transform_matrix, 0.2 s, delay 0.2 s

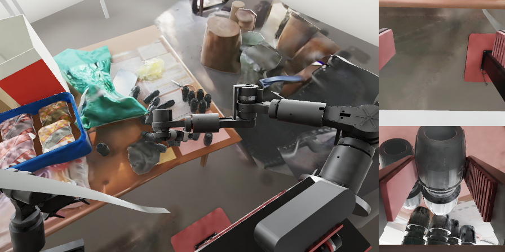R 500 -90 52, 29 -44 -85, 69 71 -14, 45. L 364 469 168, -1 -1 -100, 1 -100 1, 86. Camera 27 175 1036, 44 -27 -85, -50 -87 2
right matrix: -0.666 0.686 0.292 0.500 0.542 0.715 -0.443 -0.090 -0.513 -0.137 -0.848 0.052; gripper: 0.045
left matrix: 1.000 0.014 -0.013 0.364 0.014 -1.000 -0.008 0.469 -0.014 0.008 -1.000 0.168; gripper: 0.086

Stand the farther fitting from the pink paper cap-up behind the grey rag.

right matrix: -0.509 0.826 0.241 0.528 0.787 0.560 -0.257 -0.046 -0.347 0.059 -0.936 0.125; gripper: 0.030
left matrix: 1.000 0.014 -0.013 0.364 0.014 -1.000 -0.007 0.469 -0.013 0.006 -1.000 0.168
